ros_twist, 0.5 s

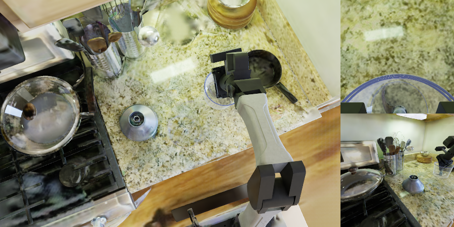R 457 -95 59, 49 -4 -87, -8 -100 -1, 23. Camera 246 165 903, 22 -7 -97, -33 -94 0

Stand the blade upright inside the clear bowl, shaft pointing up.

twist: {linear: {x: -0.011, y: 0.003, z: -0.020}, angular: {x: 0.00, y: -0.01, z: 0.00}}
gripper: {position: 0.000}
